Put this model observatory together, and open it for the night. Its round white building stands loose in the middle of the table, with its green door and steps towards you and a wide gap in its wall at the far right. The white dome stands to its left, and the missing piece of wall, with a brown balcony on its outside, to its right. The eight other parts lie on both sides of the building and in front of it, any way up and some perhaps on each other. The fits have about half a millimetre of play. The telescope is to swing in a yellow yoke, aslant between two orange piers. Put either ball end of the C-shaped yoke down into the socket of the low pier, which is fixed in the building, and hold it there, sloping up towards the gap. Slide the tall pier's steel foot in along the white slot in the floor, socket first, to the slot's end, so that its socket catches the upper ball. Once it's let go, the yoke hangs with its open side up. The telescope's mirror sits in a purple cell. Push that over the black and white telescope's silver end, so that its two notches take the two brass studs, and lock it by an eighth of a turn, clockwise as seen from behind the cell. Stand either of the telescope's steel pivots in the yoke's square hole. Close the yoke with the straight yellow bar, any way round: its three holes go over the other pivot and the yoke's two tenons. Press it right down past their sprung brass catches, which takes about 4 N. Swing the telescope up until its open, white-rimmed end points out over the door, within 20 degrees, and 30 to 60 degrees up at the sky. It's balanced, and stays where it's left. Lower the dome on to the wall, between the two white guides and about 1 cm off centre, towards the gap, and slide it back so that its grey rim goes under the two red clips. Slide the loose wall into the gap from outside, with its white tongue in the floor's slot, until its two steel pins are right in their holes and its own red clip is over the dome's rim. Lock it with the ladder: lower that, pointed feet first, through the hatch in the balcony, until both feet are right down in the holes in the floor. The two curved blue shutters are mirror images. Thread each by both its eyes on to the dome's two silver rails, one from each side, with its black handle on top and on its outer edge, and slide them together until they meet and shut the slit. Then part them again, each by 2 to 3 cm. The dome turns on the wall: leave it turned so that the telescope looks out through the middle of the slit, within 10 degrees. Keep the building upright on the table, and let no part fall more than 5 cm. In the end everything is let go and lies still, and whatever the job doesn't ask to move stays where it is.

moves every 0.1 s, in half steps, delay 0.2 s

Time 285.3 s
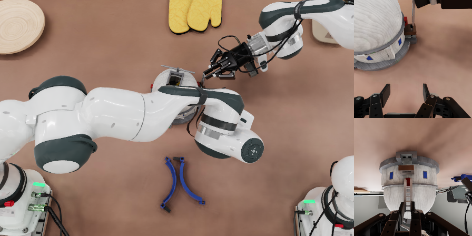C568 R525743393414537464539501408017e638639346 L534761353484582555595499530065e438651309

R489522503
R489522503
R490518506
R491512509
R494506511
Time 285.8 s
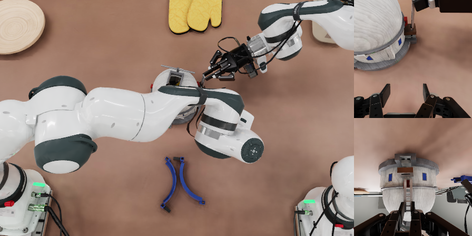C568 R524744392414537463540501408017e638640347 L534761353484582555595499530065e438651309

R497500510
R502496505
R502496501
R502494496
R503496495
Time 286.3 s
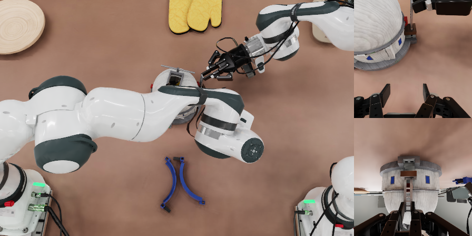C568 R523746393414536463540502408017e638642349 L534761353484582555595499530065e438651309

R501496494
R501496494
R501496494
R503496495
R503496495
R504496497
R504498497
R504498497
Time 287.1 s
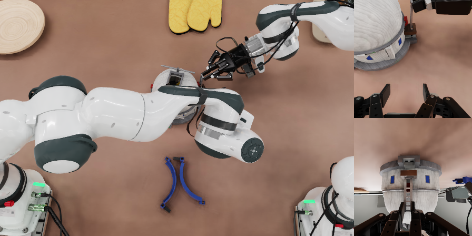C568 R523746393414535463540502408017e638642349 L534761353484582555595499530065e438651309

R504498497
R504498497
R504498497
R504498497
R504498497
R504498497
R504500497
R502504496
R503506495
R502510496
R501510498
